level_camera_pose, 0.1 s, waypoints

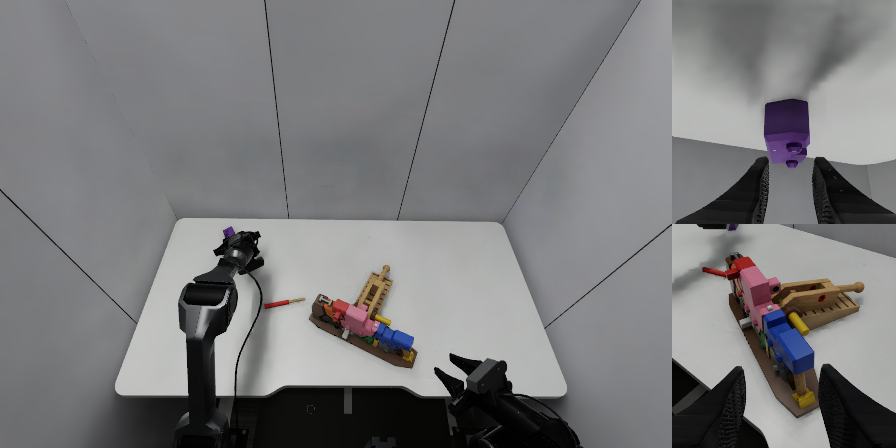R 256 756 234, -55 45 71, 79 1 61, 38. L -308 911 667, -38 70 61, -85 0 -53, 22. Camera 970, 2 77 63, 100 -2 0
R564689308445545571579501561038 L423728417462570561415500447022

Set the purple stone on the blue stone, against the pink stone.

R564689308445544571579501561039 L424729417463570561414500448021
